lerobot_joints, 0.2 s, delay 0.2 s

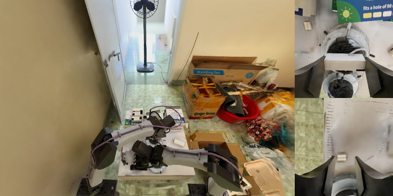R joints 70 102 63 -17 -13 -24, 116 86 62, -2 59 -81, 99 12 6, 36. L joints -56 115 96 -58 -27 -63, 279 -9 113, 50 9 -86, 19 -98 1, 71. Camera -77 23 837, 69 3 -72, 4 -100 0
{"right_j1.pos": 70.3, "right_j2.pos": 101.8, "right_j3.pos": 63.3, "right_j4.pos": -17.4, "right_j5.pos": -12.6, "right_j6.pos": -23.5, "right_grip.pos": 42, "left_j1.pos": -55.6, "left_j2.pos": 114.6, "left_j3.pos": 96.3, "left_j4.pos": -58.3, "left_j5.pos": -27.4, "left_j6.pos": -63.3, "left_grip.pos": 82}

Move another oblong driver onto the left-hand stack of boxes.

{"right_j1.pos": 70.3, "right_j2.pos": 101.8, "right_j3.pos": 63.3, "right_j4.pos": -17.4, "right_j5.pos": -12.6, "right_j6.pos": -23.5, "right_grip.pos": 42, "left_j1.pos": -54.6, "left_j2.pos": 104.1, "left_j3.pos": 94.0, "left_j4.pos": -56.8, "left_j5.pos": -27.0, "left_j6.pos": -60.8, "left_grip.pos": 65}
